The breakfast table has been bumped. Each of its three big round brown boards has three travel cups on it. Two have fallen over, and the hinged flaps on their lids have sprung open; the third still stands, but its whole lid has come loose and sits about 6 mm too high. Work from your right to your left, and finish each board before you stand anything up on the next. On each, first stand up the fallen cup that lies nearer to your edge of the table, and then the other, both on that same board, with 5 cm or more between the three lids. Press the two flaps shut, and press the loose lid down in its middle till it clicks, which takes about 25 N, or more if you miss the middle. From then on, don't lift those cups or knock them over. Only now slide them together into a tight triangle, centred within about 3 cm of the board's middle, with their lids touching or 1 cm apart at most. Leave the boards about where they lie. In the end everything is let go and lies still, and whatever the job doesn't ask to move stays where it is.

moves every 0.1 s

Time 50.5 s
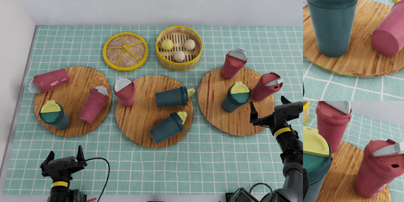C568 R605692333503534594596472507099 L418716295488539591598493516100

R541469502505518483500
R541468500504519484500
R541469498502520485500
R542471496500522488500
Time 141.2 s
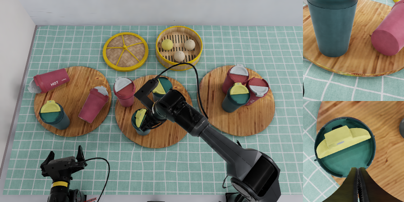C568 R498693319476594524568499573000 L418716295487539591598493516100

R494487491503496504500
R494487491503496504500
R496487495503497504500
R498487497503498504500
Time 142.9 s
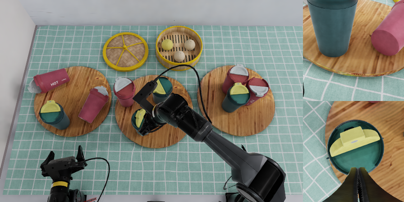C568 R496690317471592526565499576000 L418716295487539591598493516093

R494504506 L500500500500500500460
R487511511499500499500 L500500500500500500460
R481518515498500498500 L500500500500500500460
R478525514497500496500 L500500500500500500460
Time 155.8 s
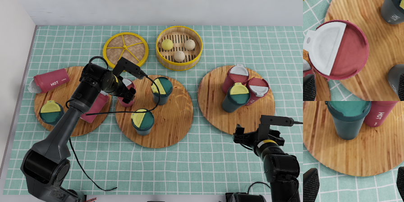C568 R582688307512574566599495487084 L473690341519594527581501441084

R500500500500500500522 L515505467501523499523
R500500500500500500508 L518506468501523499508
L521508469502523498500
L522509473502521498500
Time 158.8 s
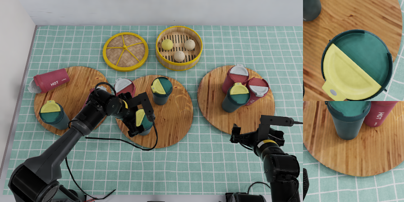C568 R582688307512574566599495487099 L487699319536593512535499406099

L507518502
L507516502
L507515502
L507515503
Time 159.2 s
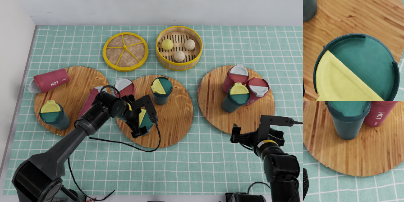C568 R582688307512574566599495487099 L489705320536593512535499406099

L506514503
L505511502
L504510501
L504509501
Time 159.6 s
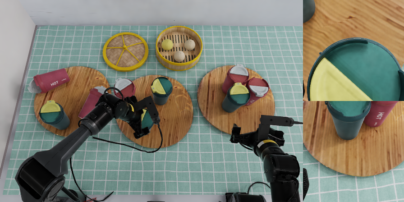C568 R582688307512574566599495487099 L491708321536593512535499406099

L504509501
L504509501
L502506501
L501504501
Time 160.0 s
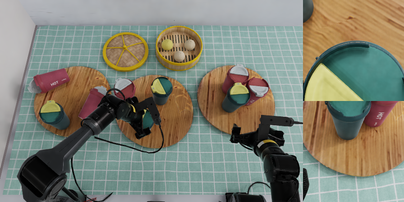C568 R582688307512574566599495487099 L492711321536593512535499406099

hold
hold
hold
L500501500500502500475
L500501500500501500475
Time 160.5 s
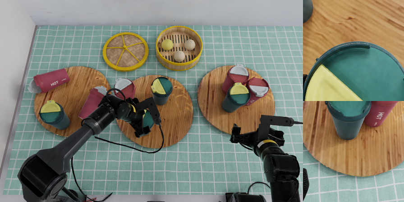C568 R582688307512574566599495487099 L492711321536593512534499406088

L500500500500501500487
L500500500499500500488
L500500500499500500488
hold
L501500501500498500490
L502500502500496500490
L506499505500490499490
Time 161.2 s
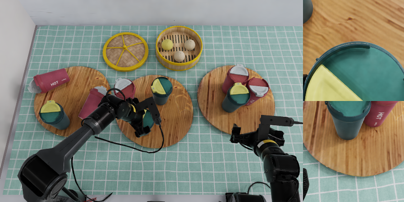C568 R582688307512574566599495487099 L492711321536593512536498407088

L510499508500485499490
L515498512501480498490
L517498515502477498490
L518499517503475498490
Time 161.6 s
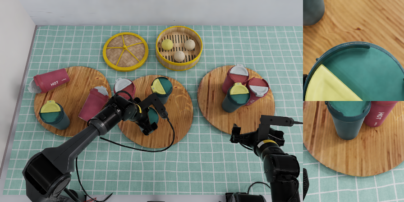C568 R582688307512574566599495487099 L497711324533592519555497416088

L518499518503475499490
L518498518502475499490
L518498518502474499490
L516499517502475500490
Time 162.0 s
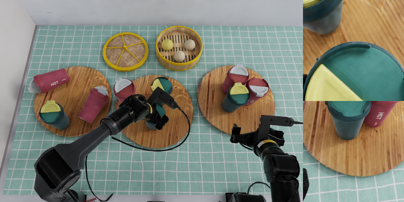C568 R582688307512574566599495487099 L503711329527592529576498435088

L512499514501478500490
L509499511501482501490
L507499510501486501490
L506499508501488501490
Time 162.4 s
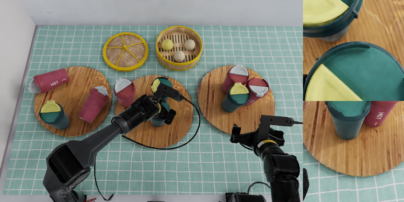C568 R582688307512574566599495487099 L507711332521592534587498451088

L505499507501489501490
L504499506501490501490
L504499506501491501490
L504499506501491501490
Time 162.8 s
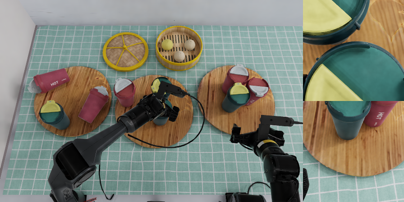C568 R582688307512574566599495487099 L509711334517592536592498461088

L502499504501494501490
L500499503501497501490
L499499502
L499499501
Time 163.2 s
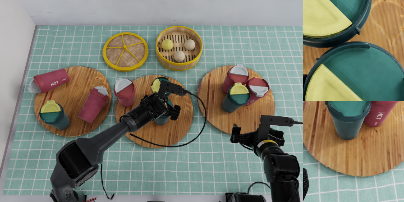C568 R582688307512574566599495487099 L509711334516592536593498464088

L499499501
L499499502
L499499501
L499499501
L499499501
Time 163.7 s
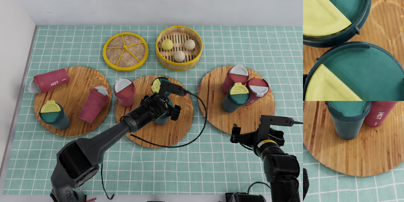C568 R582688307512574566599495487099 L510711334515592537593499464088

L499499501
hold
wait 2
L499499501500500500514
L499499501500500500514
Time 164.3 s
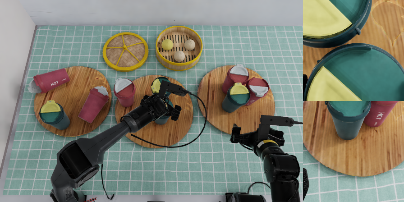C568 R582688307512574566599495487099 L509711334515592537593500464094

L499499500500500500509
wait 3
L500495499
L500492498
L499483496
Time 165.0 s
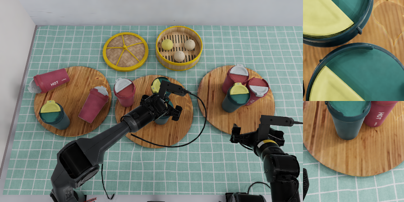C568 R582688307512574566599495487099 L509711334514592537594500465099

L498475493
L493464492501499499500
L490458491
L479467499501497499500
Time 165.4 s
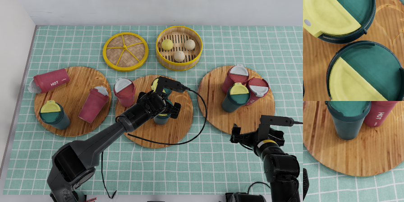C568 R582688307512574566599495487099 L506700333513592538594500466099

L470478507501495500500
L466488512501493501500
L462495514499491501500
L460498515498490502500
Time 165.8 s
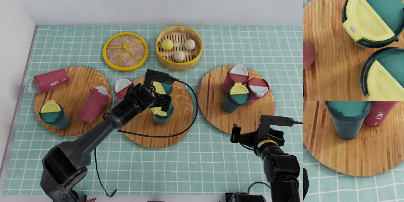C568 R582688307512574566599495487099 L496696338510591540597501474099

L461499514498490502500
L461500513498490501500
L463501511498491500500
L467502510497492500500
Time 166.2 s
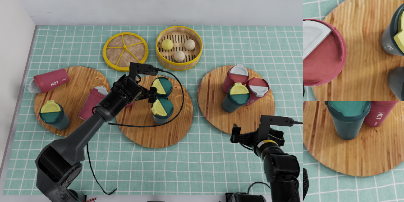C568 R582688307512574566599495487099 L483695344504592539599502486099

L474502508497493499500
L480502505498495499500
L486502504498497498500
L489503502
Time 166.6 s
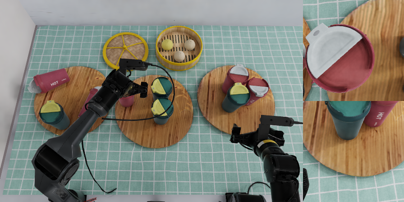C568 R582688307512574566599495487099 L476696347501593538600502492099

L491503502
L493502502
L494501502500500498500
L495501503
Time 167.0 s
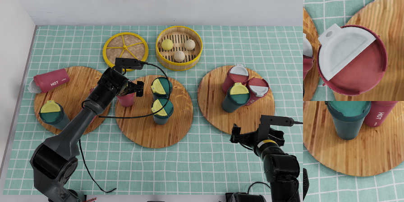C568 R582688307512574566599495487099 L473697348500593536600502493099

L495501503500499497500
L498500502500500497500
hold
L503500500
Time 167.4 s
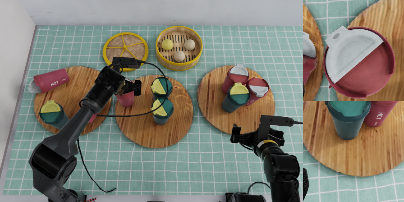C568 R582688307512574566599495487099 L471697348501593536600502494099

L503499500
L503499500
L502499500
hold
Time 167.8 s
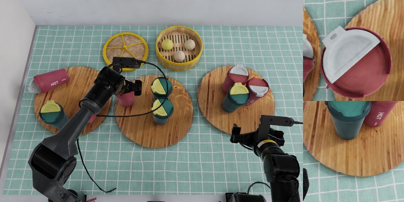C568 R582688307512574566599495487099 L472697348503593536600500493099

hold
hold
hold
L500504501
L500507502
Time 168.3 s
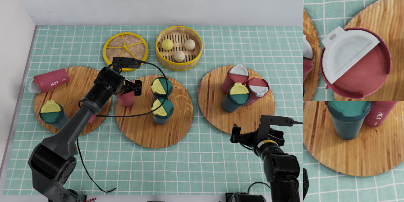C568 R582688307512574566599495487099 L472697349503593536600500493099

L500514506
L501520509
L501517508
L501520507
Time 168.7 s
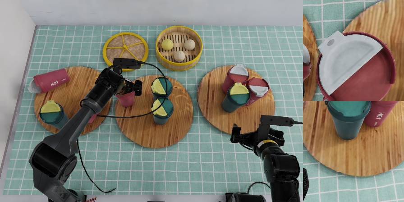C568 R582688307512574566599495487099 L472701350504593537600499493099

L501519507
L501519507
L500518506
L500513504
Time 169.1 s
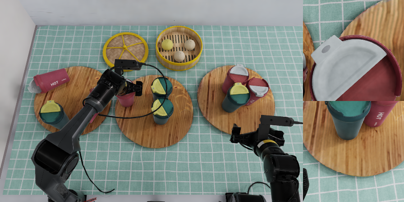C568 R582688307512574566599495487099 L472706352504593537600499493099

L500511504
L500511504500499501500
L500513504
L500514504
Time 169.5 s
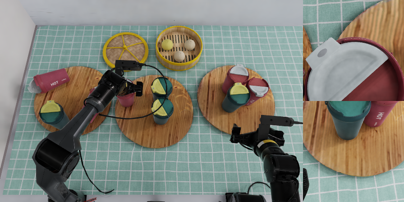C568 R582688307512574566599495487099 L472708353504593537600498493099

L500513505
L499510504
L498507503
L498506502
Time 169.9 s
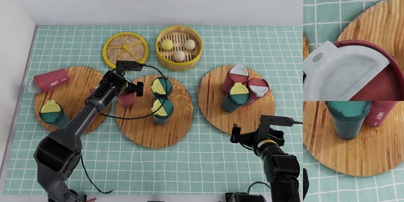C568 R582688307512574566599495487099 L473710354504593537600498493099

L498505501
L499505501
L499504501
L499503501
hold
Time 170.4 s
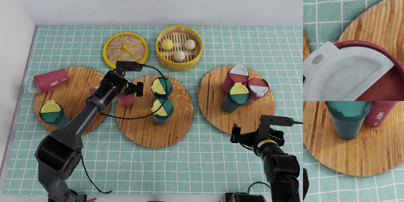C568 R582688307512574566599495487099 L472711354503593537600499493099

hold
hold
hold
L500499500500500500475
L500500500500500500475
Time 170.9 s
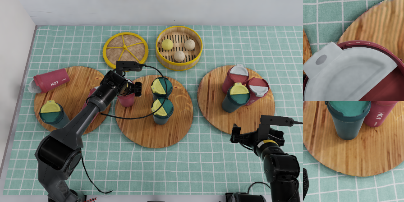C568 R582688307512574566599495487099 L472711354503593537600499493088

L500500500500500500487
L500499500500500500487
L500500500500500500487
L501500499500502500490
L502500499500504499490
L505501498499509499490
L509501496499514499490
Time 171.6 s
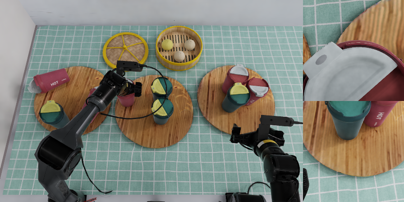C568 R582688307512574566599495487099 L473711354505593537599500489088

L511501494499518499490
L514501492499521498490
L515501491498523498490
L516501490498524498490
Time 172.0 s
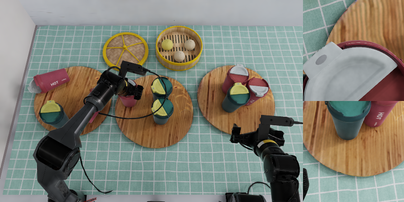C568 R582688307512574566599495487099 L476711353513593534594499466088

L516500489498524498490
L516500489498524498490
L516500490498524498490
L516500490498524498490
